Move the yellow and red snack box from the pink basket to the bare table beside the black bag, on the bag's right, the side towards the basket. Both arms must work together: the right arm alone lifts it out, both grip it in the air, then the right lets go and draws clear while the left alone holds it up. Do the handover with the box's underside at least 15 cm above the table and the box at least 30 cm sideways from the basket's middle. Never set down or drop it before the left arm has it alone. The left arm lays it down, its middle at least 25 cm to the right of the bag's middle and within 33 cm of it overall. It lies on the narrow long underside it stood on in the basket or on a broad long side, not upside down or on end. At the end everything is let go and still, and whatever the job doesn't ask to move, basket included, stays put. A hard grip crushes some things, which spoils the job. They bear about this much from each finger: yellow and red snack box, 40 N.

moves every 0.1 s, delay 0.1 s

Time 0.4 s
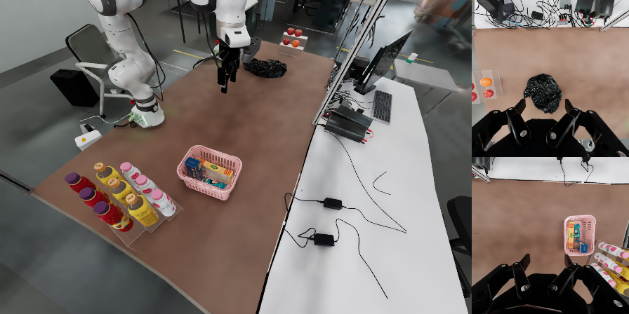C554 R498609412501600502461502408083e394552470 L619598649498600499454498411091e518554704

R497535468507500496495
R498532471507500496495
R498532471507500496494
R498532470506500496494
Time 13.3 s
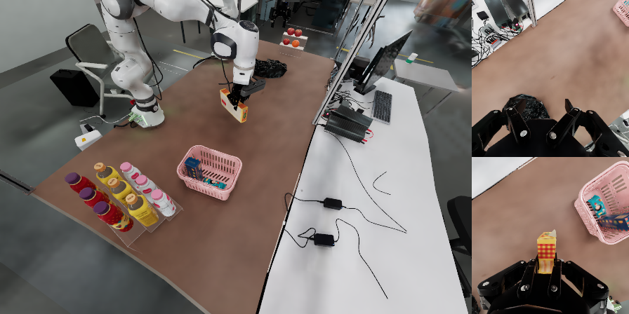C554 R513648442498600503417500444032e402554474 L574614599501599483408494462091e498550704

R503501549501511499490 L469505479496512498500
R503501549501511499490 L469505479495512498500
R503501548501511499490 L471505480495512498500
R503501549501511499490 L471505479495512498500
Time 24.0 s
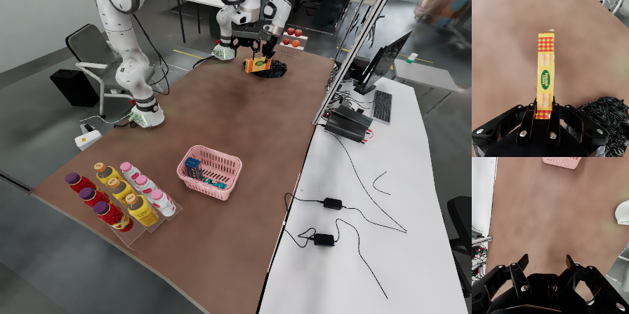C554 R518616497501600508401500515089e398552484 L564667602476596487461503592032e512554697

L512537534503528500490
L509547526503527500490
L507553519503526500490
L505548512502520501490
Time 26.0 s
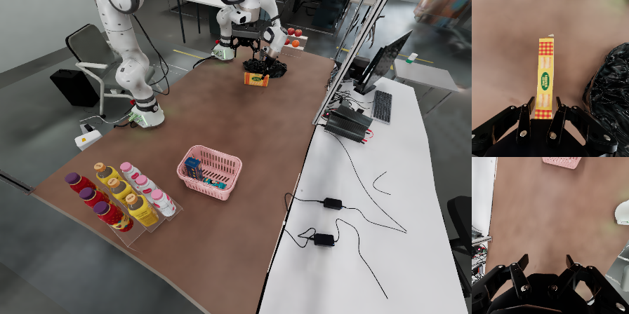C554 R517616497501600508401500514089e398552484 L567704611475597502509501600066e531565689

L501507502
L501505500
L501503499
hold
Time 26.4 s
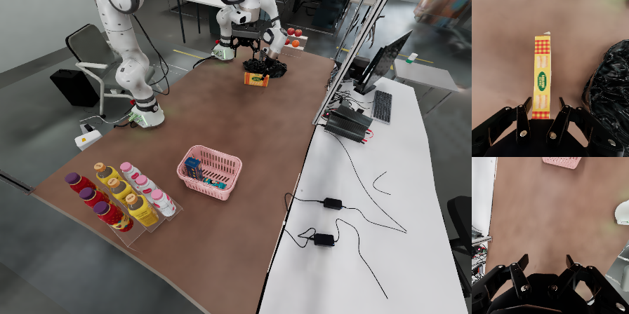C554 R517616497501600508401500514089e398552484 L567706612474597503511500599067e532566689

hold
hold
hold
L500491501500499500506
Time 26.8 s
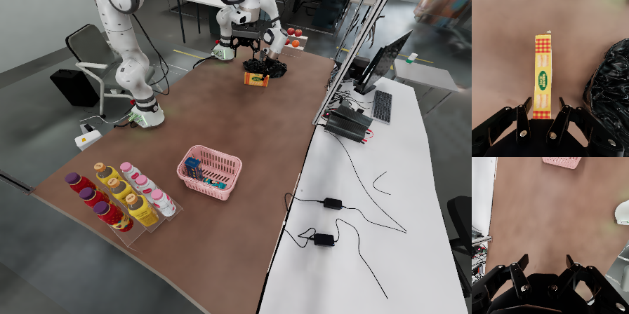C554 R517616497501600508401500514089e398552484 L567706612474597503512500599067e532566688

L501483501500499500506
L502468501500499500505
L501455502
L499450504
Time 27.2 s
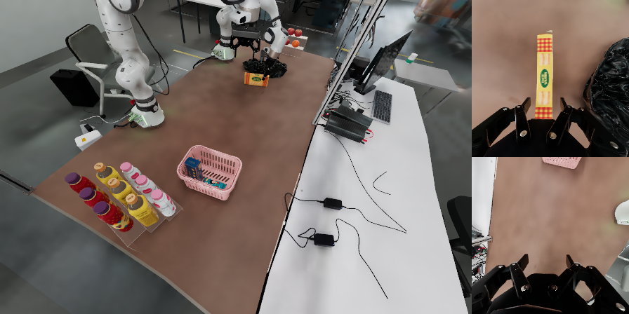C554 R517616497501600508401500514089e398552484 L569702611475597503512500599072e531565689

L497445505
L495446505
L494451505
L493458505
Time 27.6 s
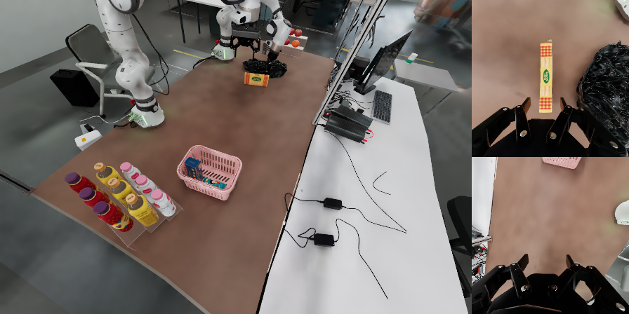C554 R517616497501600508401500514089e398552484 L571687610477597504512499599072e526561692

L493467505499499503500
L492473505499499503500
L492477504499499503500
L491479504499499503500
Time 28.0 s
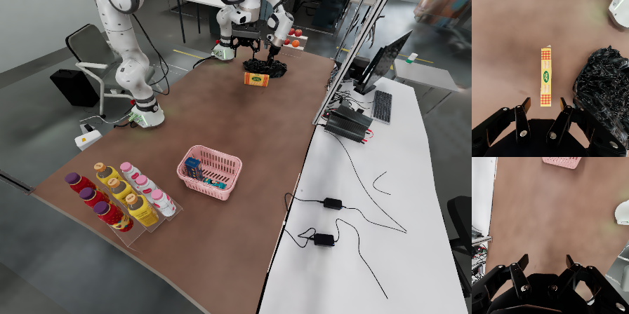C554 R517616497501600508401500514089e398552484 L572681611477597504512498599072e523559693

L491480504499499503500
L491480504499498503500
L491479504498498503500
L492479504498498503500
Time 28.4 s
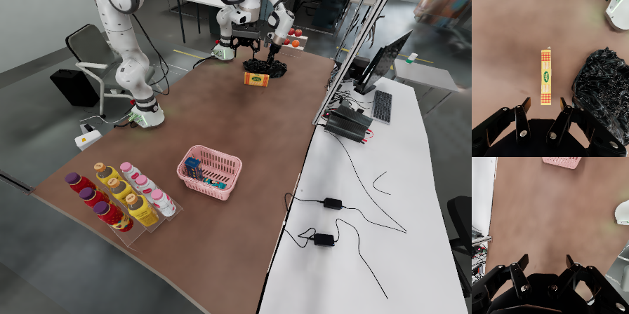C554 R517616497501600508401500514089e398552484 L572679610477597505512498599072e522559693

L491481504498499503500
L491485505499499503500
L490488504499499503500
L490490504499498503500
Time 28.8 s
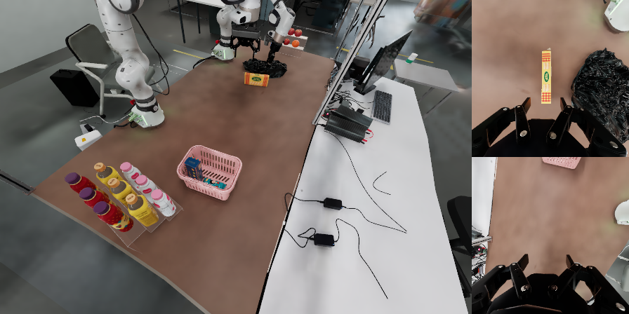C554 R517616497501600508401500515089e398552484 L572677611477597504512498599072e521558694

L491490504499498503500
L491490504499498503500
L493491504
L495493504
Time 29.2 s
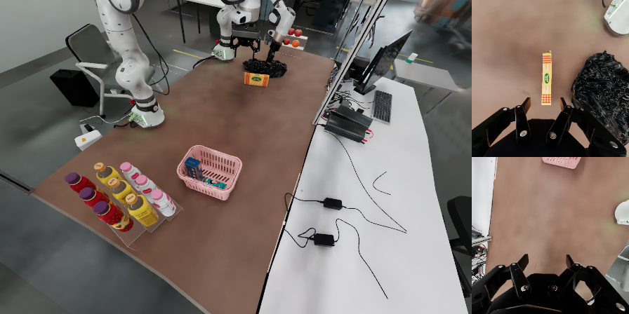C554 R517616497501600508401500515089e398552484 L571675611474597503511499599072e521558695

L496497503
L497501503
L497503503
L498504502
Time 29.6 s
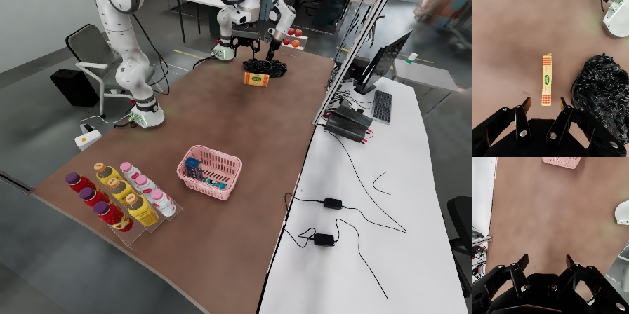C554 R517616497501600508401500515089e398552484 L570674611474596503511499599072e520557695

L500502501
hold
L502500499
L502500499
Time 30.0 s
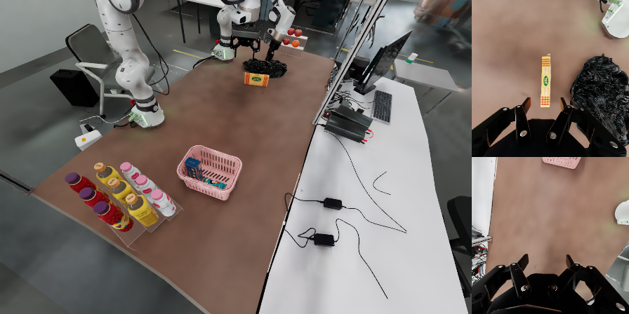C554 R518616497501600508401500515089e398552484 L570674612474596504511499599072e520557695

hold
hold
hold
hold
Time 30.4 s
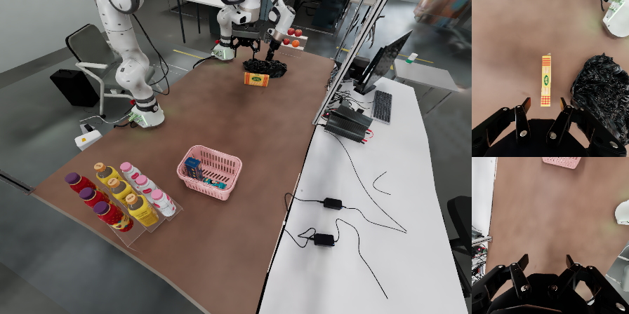C554 R518616497501600508401500515089e398552484 L570674612474597503511500599072e520557696

hold
hold
hold
hold
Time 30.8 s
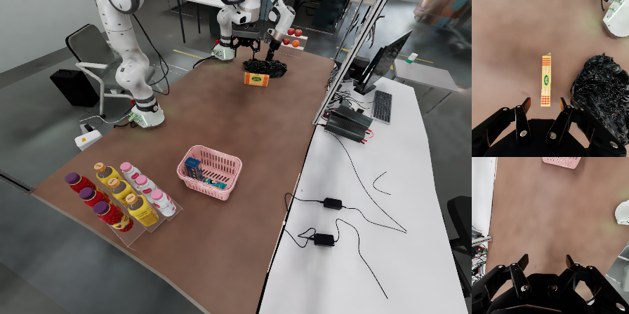C554 R518616497501600508401500515089e398552484 L570674612474597503511500599072e520557696

hold
hold
hold
hold
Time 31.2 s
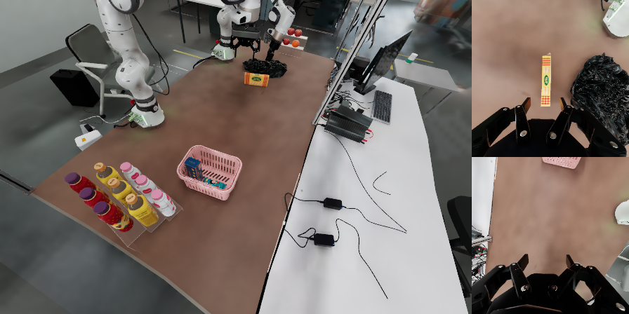C554 R518616497501600508401500515089e398552484 L570674612474597503511500599072e520557696

hold
hold
hold
hold
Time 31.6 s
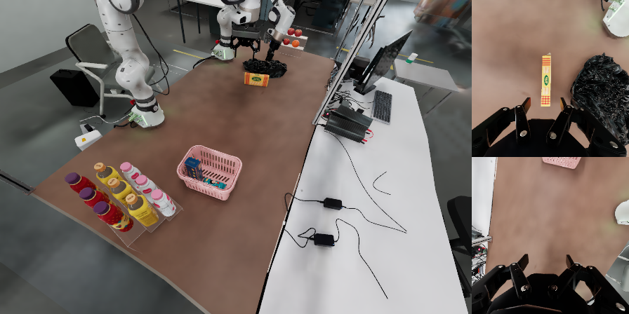C554 R518616497501600508401500515089e398552484 L570674612474597503511500599072e520557696

done
